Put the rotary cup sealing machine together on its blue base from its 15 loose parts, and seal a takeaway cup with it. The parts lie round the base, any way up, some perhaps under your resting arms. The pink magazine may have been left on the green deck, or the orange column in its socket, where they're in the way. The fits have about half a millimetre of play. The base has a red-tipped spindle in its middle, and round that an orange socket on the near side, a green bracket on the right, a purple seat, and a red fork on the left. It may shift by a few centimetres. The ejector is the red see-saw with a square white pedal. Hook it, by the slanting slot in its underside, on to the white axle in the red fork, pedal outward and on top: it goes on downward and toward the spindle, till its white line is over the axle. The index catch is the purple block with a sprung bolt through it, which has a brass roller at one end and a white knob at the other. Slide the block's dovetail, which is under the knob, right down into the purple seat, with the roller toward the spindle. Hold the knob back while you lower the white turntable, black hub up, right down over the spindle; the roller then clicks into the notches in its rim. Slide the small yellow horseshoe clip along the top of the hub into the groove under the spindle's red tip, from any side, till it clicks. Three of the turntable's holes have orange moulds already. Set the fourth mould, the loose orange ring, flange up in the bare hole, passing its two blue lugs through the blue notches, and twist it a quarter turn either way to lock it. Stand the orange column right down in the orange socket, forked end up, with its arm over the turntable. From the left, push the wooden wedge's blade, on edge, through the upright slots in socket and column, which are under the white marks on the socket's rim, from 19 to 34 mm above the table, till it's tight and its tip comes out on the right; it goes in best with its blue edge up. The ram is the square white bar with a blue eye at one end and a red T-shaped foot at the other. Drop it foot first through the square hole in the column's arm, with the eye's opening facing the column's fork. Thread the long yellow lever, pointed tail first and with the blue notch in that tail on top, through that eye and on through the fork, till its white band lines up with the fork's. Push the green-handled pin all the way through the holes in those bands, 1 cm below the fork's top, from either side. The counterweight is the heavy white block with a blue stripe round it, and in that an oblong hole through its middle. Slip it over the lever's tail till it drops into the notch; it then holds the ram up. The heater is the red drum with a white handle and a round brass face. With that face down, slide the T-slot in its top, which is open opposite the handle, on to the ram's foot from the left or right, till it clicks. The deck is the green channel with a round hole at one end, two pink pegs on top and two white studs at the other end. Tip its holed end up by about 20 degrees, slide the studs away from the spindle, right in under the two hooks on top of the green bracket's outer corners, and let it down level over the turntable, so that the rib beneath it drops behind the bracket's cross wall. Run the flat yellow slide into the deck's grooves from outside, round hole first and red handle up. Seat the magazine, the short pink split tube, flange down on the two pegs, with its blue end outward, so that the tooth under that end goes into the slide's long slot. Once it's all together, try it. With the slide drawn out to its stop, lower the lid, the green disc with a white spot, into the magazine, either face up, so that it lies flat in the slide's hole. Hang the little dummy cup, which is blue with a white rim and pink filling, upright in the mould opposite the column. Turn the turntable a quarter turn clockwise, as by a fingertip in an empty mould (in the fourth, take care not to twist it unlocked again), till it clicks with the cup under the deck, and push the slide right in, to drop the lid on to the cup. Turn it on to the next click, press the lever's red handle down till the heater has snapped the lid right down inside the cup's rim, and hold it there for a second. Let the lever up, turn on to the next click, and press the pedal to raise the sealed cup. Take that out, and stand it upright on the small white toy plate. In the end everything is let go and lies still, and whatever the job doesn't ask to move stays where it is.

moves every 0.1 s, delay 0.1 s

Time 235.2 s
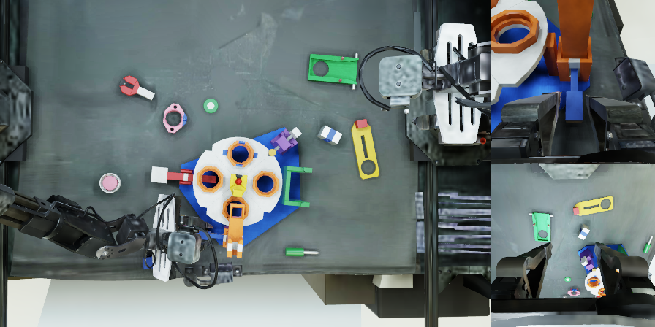C587 R572654279489599501498501400058 L492707222575565491510501599026

L501498499
hold
L501498499
L500498500
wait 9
L492499500
L484498501
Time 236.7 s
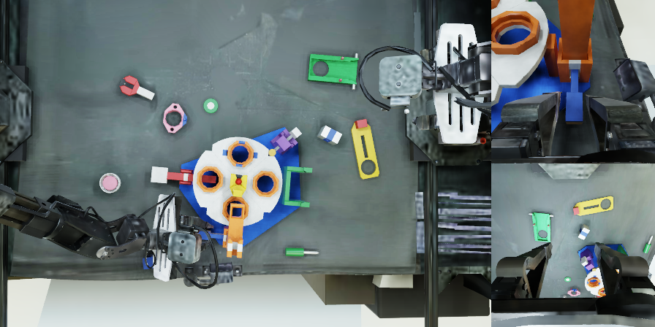C587 R572654279489599501498501400058 L492707223576565492509502600026

L477497500
L474497497
L482498497
L488500498501501500491
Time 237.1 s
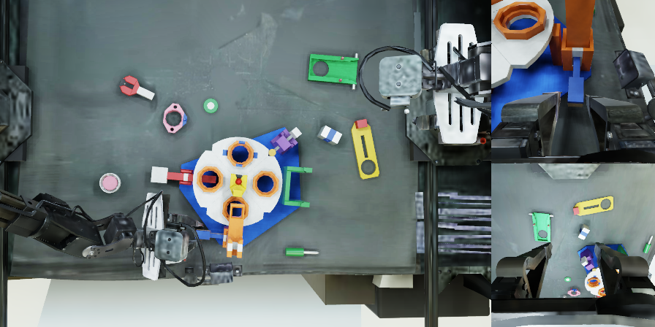C587 R572654279489599501498501400058 L486706223576565492509502600026

L492500499500501500491
L493500500500501501486
L494500498500501501491
L495500498501501500487
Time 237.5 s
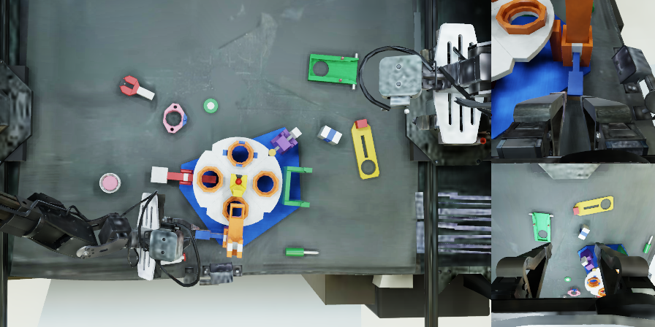C587 R572654279489599501498501400058 L485705223576564492508502600010

L496501498501502500492
L499501497
L501502497
L504501497
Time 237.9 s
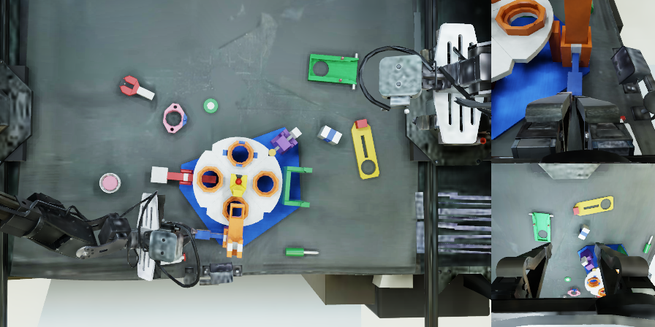C587 R572654279489599501498501400058 L485705223576564492509502600000

L507501497
L506502499
L507503501
L510502501
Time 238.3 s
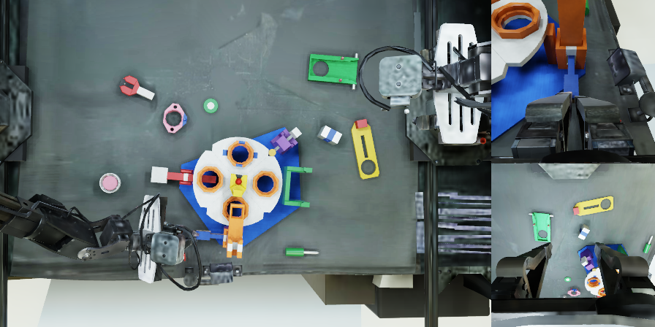C587 R572654279489599501498501400058 L486705222576564490511502599000

L510503502
L511501503
L512501504
L511502504
